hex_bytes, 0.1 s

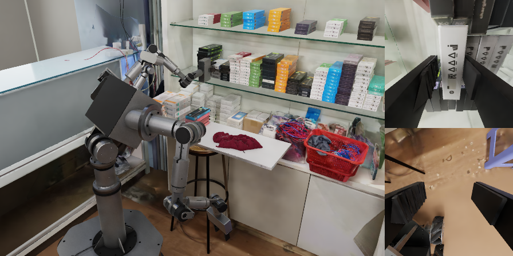R 165 1293 1299, 19 97 17, 61 2 -79, 72. L 145 577 2116, 54 -1 84, 0 100 1, 34. Base. Camera 928, 0 44 90, 100 0 0

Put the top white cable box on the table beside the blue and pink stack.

8008008008008008000178007FB8068008008009FF800800800
